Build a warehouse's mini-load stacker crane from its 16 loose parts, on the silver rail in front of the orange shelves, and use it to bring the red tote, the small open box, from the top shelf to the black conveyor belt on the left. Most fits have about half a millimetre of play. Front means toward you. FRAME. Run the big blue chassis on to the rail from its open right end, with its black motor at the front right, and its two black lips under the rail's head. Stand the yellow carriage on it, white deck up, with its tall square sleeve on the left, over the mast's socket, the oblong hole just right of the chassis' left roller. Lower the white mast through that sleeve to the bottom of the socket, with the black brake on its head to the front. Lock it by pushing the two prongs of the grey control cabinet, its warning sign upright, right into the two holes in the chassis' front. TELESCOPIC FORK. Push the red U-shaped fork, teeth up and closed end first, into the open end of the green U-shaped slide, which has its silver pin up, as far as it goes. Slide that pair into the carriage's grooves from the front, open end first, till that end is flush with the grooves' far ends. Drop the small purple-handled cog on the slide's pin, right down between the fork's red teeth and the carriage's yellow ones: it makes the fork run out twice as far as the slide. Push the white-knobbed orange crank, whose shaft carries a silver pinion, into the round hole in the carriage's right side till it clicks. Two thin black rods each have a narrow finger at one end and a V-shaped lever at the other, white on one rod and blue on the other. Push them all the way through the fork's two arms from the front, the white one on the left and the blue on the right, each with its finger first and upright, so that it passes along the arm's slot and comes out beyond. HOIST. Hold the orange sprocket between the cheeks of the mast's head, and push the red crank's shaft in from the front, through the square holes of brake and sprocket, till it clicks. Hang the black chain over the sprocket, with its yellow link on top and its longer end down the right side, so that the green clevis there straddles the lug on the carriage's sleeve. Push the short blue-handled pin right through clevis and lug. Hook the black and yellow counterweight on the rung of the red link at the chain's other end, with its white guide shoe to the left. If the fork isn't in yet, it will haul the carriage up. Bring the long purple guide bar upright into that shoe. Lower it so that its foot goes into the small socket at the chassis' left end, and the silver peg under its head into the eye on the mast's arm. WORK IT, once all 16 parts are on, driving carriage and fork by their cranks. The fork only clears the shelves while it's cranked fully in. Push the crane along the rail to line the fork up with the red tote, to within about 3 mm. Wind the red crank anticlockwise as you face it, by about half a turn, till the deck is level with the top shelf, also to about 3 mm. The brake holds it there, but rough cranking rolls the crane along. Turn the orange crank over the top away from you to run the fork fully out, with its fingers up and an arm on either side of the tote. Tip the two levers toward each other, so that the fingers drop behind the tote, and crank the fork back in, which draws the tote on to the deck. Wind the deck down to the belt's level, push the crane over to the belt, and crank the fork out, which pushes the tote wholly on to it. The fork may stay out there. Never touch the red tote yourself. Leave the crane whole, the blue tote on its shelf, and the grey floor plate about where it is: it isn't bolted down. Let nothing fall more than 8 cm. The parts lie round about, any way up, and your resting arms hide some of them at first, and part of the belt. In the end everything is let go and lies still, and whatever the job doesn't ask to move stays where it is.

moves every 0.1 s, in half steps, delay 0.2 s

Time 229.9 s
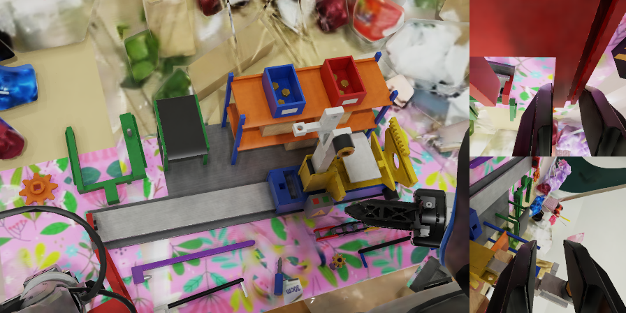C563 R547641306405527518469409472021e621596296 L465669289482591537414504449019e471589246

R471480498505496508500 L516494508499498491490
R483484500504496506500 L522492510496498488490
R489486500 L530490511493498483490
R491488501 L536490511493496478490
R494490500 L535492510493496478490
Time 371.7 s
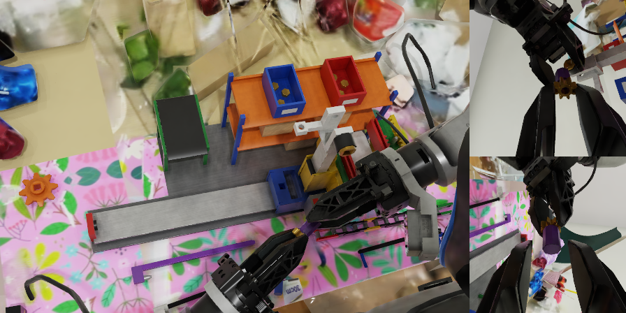C563 R536637300415533459468406490029e605591312 L534635297570472565477578558016e478618251

R500500500500498500486
R500500500500500500487
R500500500500500500487
R500500500500500500487
hold
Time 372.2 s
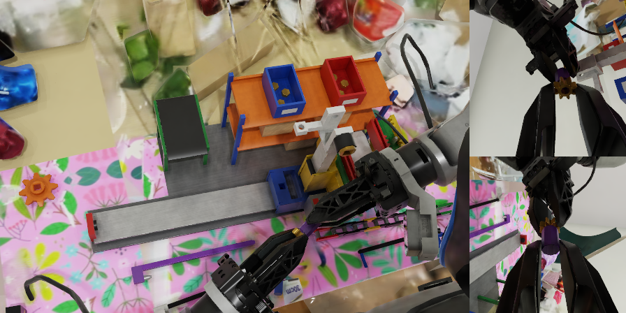C563 R536637300415533459468406490013e605591312 L534635297570472565477578558016e478618251

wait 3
L500500500500500500514
L500500500500500500514
L500500500500500500510
hold
hold
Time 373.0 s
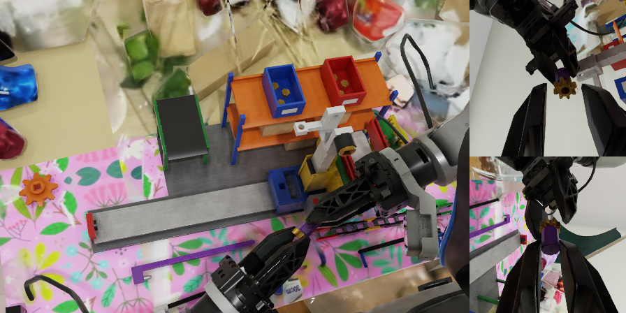C563 R536637300415533459468406490013e606590311 L534635297570472565477578558029e478618250

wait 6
R513502500506498494490 L495502496
R525504501514498486490 L489504490
R534508500519498482490 L486506486
R527510495514496484490 L486508491
R522510497514496486490 L483508489
R522510504514498486490 L478510485
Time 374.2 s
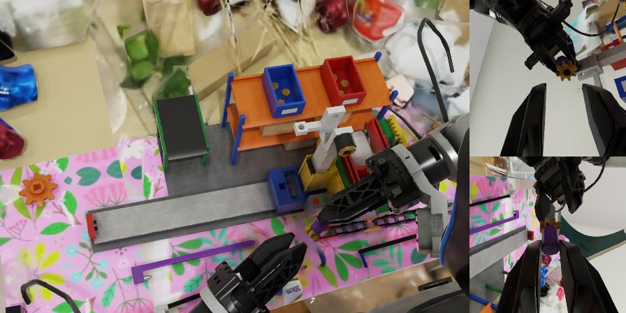C563 R540637300418543462461410483013e608587310 L532636294571472565478578559029e478618249

R527510508514498484490 L475512482
R527512508514498484490 L475510480
R523510506514498486490 L476510483
R521510506512498485490 L483498500496498499500
R521510508512498485490 L490488516491498497500
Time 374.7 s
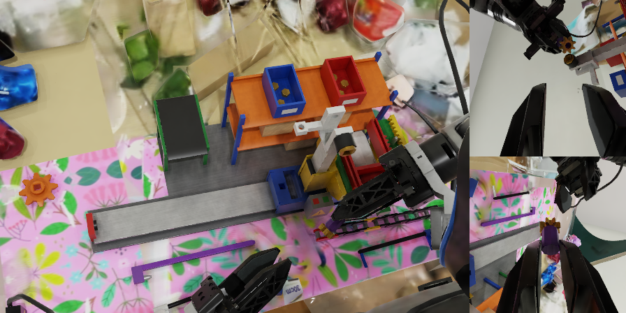C563 R544638302423554466452416474013e610584308 L528638290571472565478578559029e477616247

R523510508511498487490 L497480525485498495500
R523510508511498487490 L501480528485498495500
R522510510511498487490 L501480528486496493500
R520508509511498487490 L499480527486496493500
R523510513514498486490 L499480527484496492500
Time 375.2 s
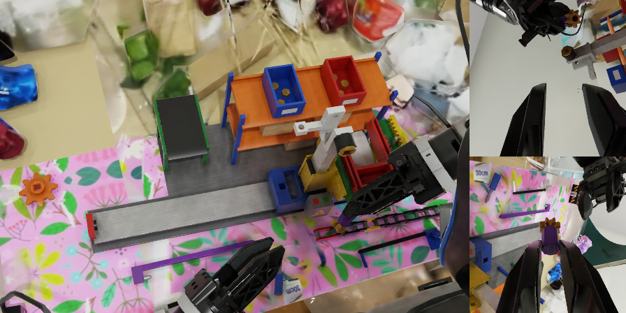C563 R548639304428563470446423467013e612581307 L527634295569475568479583552029e475612248

R526510516515498482490 L500478530482498491500
R527512518515498482490 L502480530480498491500
R527512518515498482490 L502480530480496491500
R522510515512498485490 L501484522483498494500
R524510517514500486490 L501484522484498492500
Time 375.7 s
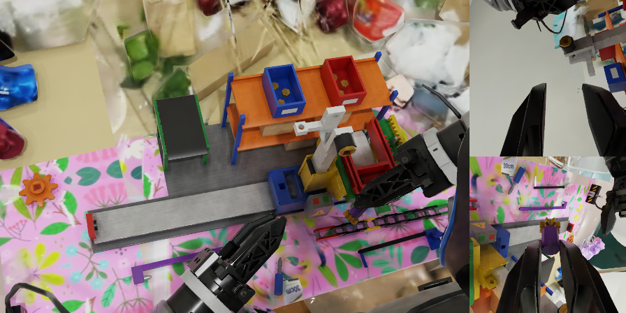C563 R552640308436573476438432460013e613579305 L527630301567481572483590540029e473608249

R527510520515500482490 L502482524482498491500
R529512525518498481490 L502480529480496491500
R529510525518498481490 L502480529480496491500
R530512530518500481490 L503480527480496491500
R529510532518500481490 L503482527482496491500
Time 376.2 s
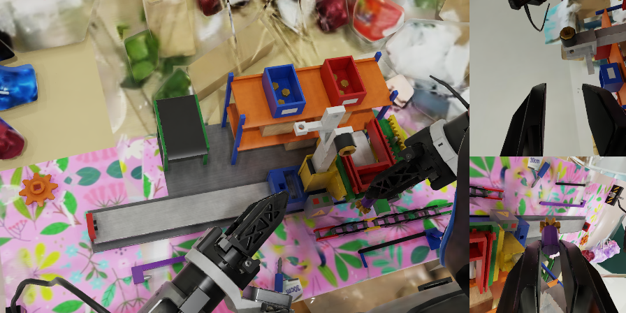C563 R556640311444581483432444453013e613577304 L527627306564488576487596526029e472604250

R528512534518500481490 L503482527482496491500
R528512534518500481490 L503482527482498491500
R522510527514500486490 L501484520486498493500
R522508527513500488490 L502486518486498493500
R523508530514500486490 L501484520486498493500
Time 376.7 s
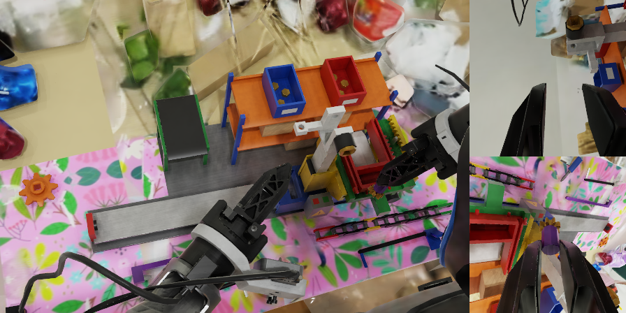C563 R560642317454588492427457447013e613576304 L527624311562496579492599512029e472601251

R526508535517500483490 L503482522486498493500
R525508537517500483490 L503482522484498492500
R523508532514500484490 L504484518486498493500
R522508533514500484490 L502484518488498493540
R521508535514500484490e499508504 L501484520488496493540
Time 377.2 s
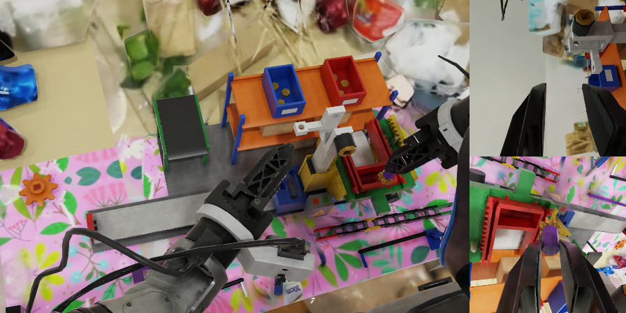C563 R564643322463593500424469443013e612576305 L528622315560503580496600499029e471599253

R522508538516500485490e498510506 L503484522486496493537
R521504542518498485490 L503482520486498491518
R518500545518498485490 L503482520486498491507
R518502543516500485490 L504484518486498491500
R518502543516500486490 L504484518488498493500
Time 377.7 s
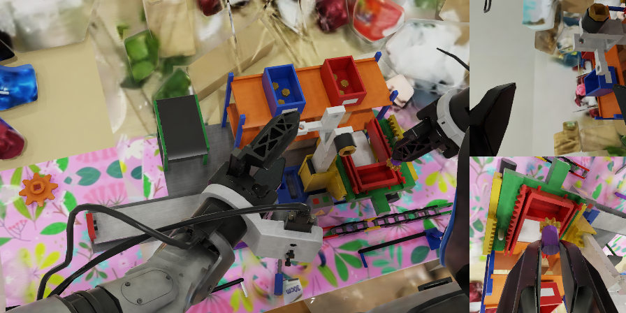C563 R568644328472596508422482440013e611577306 L528621318559509580502599487079e471597254

R518502543516500486490 L504484518488498493500
R520502545516500486490 L504482518488498493500
R520502545516500486490 L504482518488498491500
R518502538513500488490 L503482516492498493500
R514506526510500491490 L505480521484498490500
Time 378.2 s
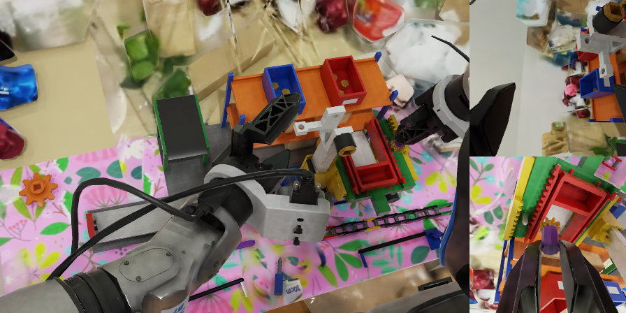C563 R570645335480597515421493439013e609577308 L529619321558516580507597475080e471596256

R511508517508500495490 L506478530476496489500
R509508512506502496490 L504480529478496490500
R507506511 L502482530474492489500e503506520
R505504508 L501480532471492485500e506506525
R505502508 L500478530479492488500
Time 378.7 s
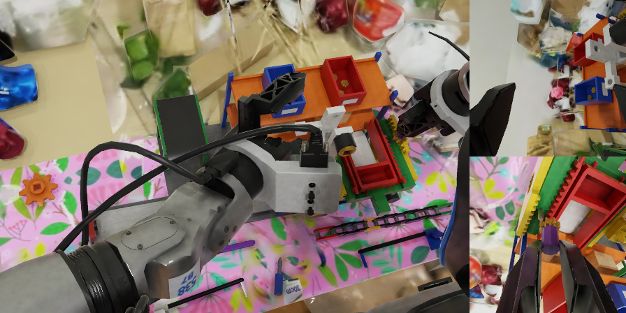C563 R571646337483597518421498438013e608578309 L531618325558526577514590459080e472595260

R507500509 L497478531476492489500
R507500509 L503478533471492485500
R507500509 L504478536466492483500
R507500509 L502480535464490483500
R505500508 L502480535464490483500
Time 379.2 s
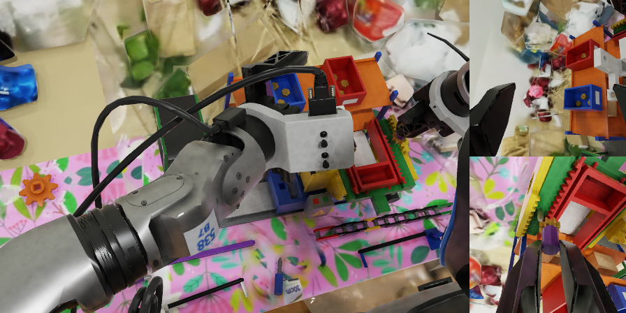C563 R571646337483597518421498438013e608578309 L533617330559539571524576439080e474596267

R505500508 L505480534462490482500
R504500506 L505482532463488480500
R502500505 L504482529463488480500
R502500505 L505484527463490480500
R502500505 L507482528464490481500
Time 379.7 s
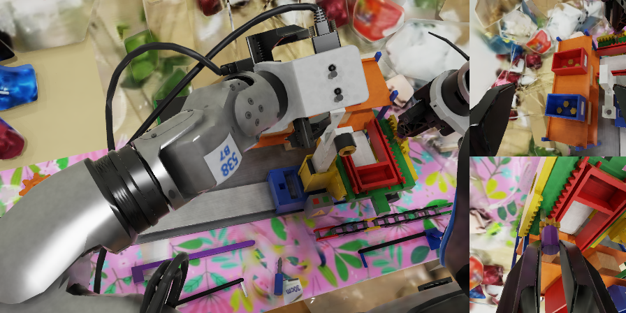C563 R571646337483597519421498439013e608578309 L536617335561553559535549420080e478594276

R502500505 L509484527464490481500
L510484525463490480500
L511484523463490478500
L510486521463490478500
L513488517463490478500
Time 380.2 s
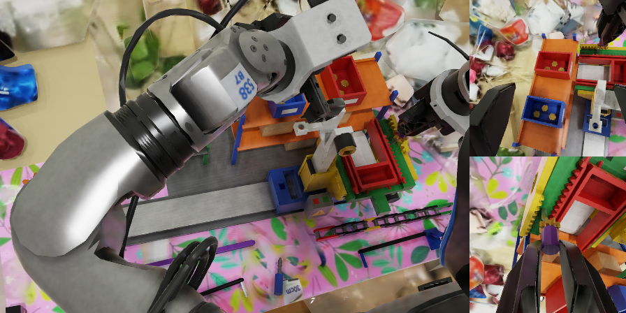C563 R572646338484597519421499439013e608578309 L538619338564562544543518412080e483593283

L515488516463490478500
L516492514463490480500
L515494512463490480500
L516496510464492481500
L514494509469492480500
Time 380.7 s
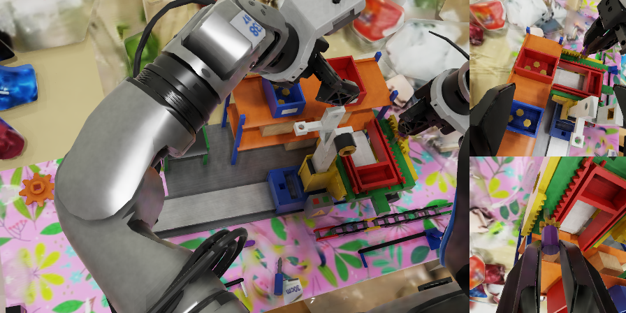C563 R572646338484597520421499439013e608578309 L542622339570565528549485414080e490593289

L512490509478494484500
L511490506481494487500
L513490505483496488500
L513490505483496488500
L511488504485496488500
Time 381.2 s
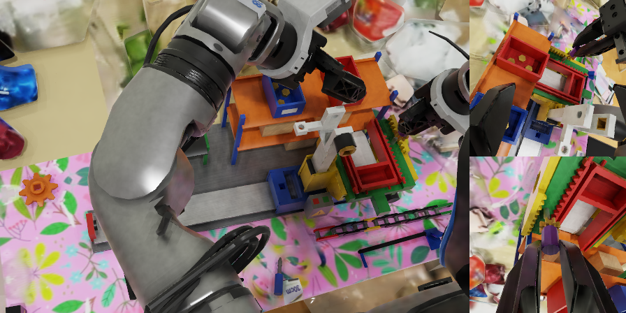C563 R572646338484597520421499439013e608578309 L544626339575564517550462422080e495593292

L511484506491496490500
L509484503495496492500
L509484503497498490500
L512486502497498490500
L512488502496498492500
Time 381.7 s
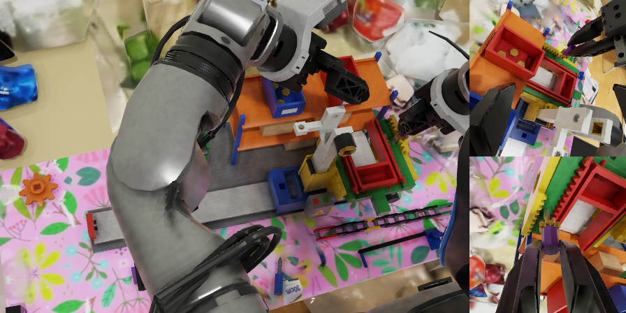C563 R572646338484597520421499439013e608578309 L545628338577563513550453427080e497594294

L512488502496498492500
L510488502496498492500
L510488502495498492500
L512488502495498490500
L512490502495498490500
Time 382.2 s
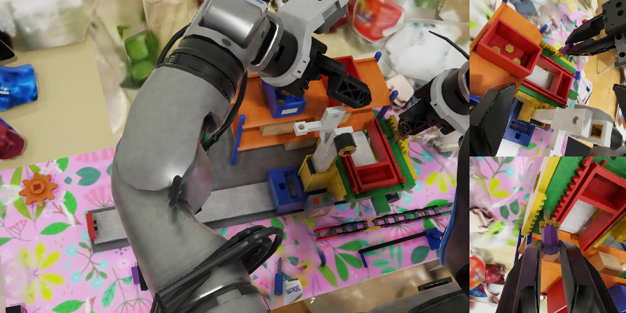C563 R572646338484597520421499439013e608578309 L546630337578562511550449430080e498595294

L510490502495498492500
L510488502496498492500
L510488502498498493500
L509484503500498494500
L509480505502500494500
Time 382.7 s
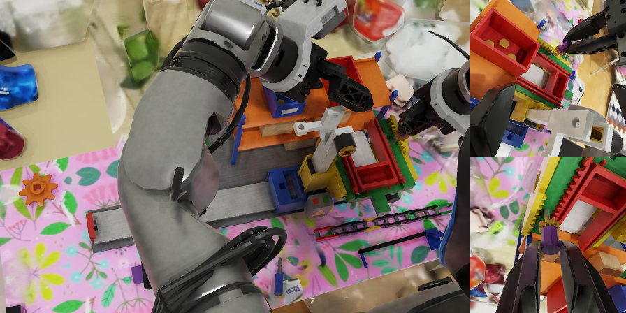C563 R572646338484597520421499439013e608578309 L547632336579560508550444434080e499596294

L509478505502500494500
L508478507502500494500
L505478508504500495500
L505478508504500495500
L505478508506500496500
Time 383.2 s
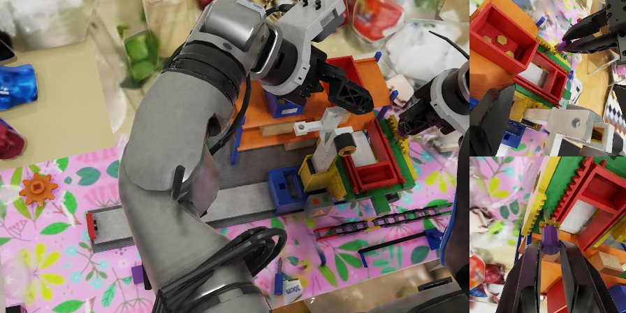C563 R572646338484597520421499439013e608578309 L547632336580560507549442435080e499596294

L505478510506500496500
L505478508506500496500
L505480508505498498500
L505480508505498498500
L505478508506500496500
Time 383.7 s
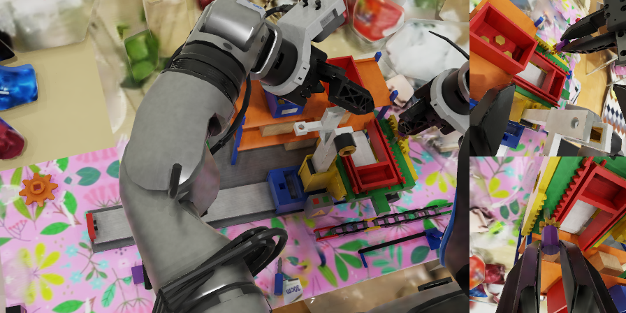C563 R572646338484597520421499439013e608578309 L547632336580560507549442435080e499596294

L505476508505500493500
L505476508505500493500
L505478510504498495500
L505480510506498496500
L505480508506498496500
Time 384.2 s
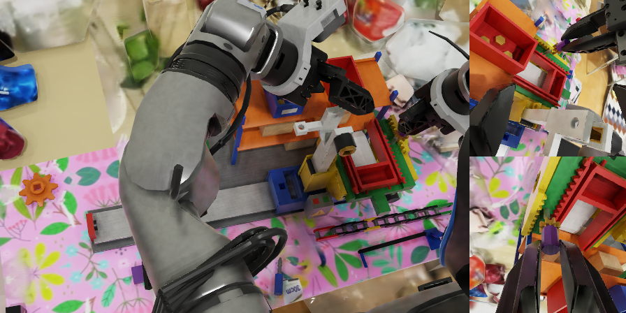C563 R572646338484597520421499439013e608578309 L547632336580560507549442434080e499596294

L505478508506500496500
L508476507504500495500
L508476507504500495500
L505478508504500495500
L505478508504500495500
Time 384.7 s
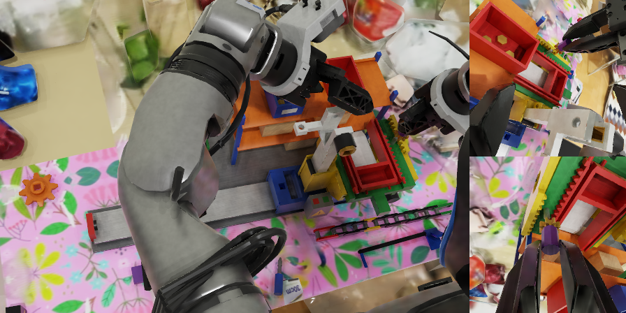C563 R572646338484597520421499439013e608578309 L547632336580560507549443434080e499596294

L505478508504500495500
L507478509506500496500
L507478511506500496500
L507478511506500496500
L505478510505498498500
